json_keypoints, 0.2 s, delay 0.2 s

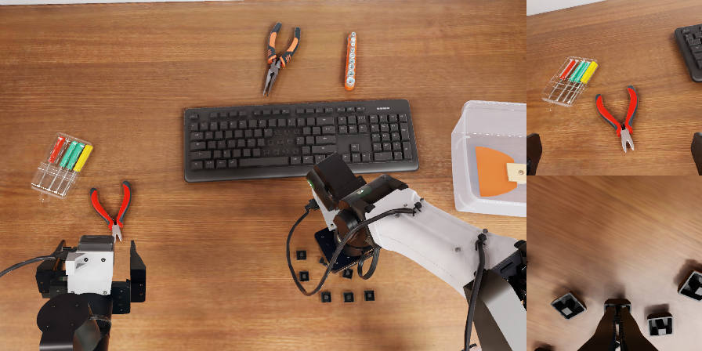R 224 -115 24, -1 0 -100, 41 -91 0, 4. L 214 263 134, 90 9 -43, 1 -98 -18, 94. Camera 27 35 897, 36 -2 -93, -3 -100 1
{"right": {"points": [225.1, -115.0, 143.7, 219.4, -104.4, 23.7, 229.2, -126.4, 23.7]}, "left": {"points": [106.2, 252.6, 185.7, 214.5, 206.9, 123.7, 213.7, 319.2, 144.8]}}

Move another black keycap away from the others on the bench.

{"right": {"points": [221.6, -155.0, 176.4, 227.5, -141.1, 56.8, 231.8, -161.9, 56.5]}, "left": {"points": [106.2, 252.6, 185.7, 214.6, 206.9, 123.9, 213.7, 319.3, 145.0]}}
